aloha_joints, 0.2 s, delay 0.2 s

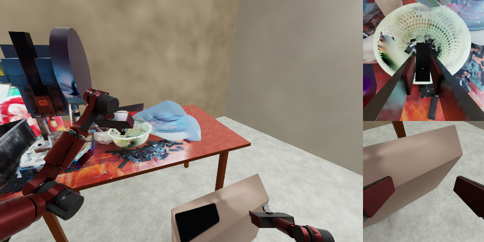R joints 111 -77 -86 -78 18 52 -9, 631 -416 -272, 74 1 -67, 1 -100 -1, 92. L joints -150 -95 114 -77 -7 97 -22, 796 300 128, 62 -6 -78, -9 -100 0, 22. Torso joints 309. Base. Camera 80 1 505, 91 0 -41, 0 -100 1
[-2.618, -1.665, 1.996, -1.338, -0.123, 1.693, -0.379, 0.24, 1.941, -1.342, -1.503, -1.357, 0.315, 0.915, -0.156, 1.00, 0.309, 0.000, 0.000, 0.000]

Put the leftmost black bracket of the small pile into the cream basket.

[-2.779, -1.716, 1.992, -0.780, -0.186, 1.399, -0.311, 0.17, 1.941, -1.342, -1.503, -1.357, 0.315, 0.915, -0.156, 0.99, 0.309, 0.000, 0.000, 0.000]
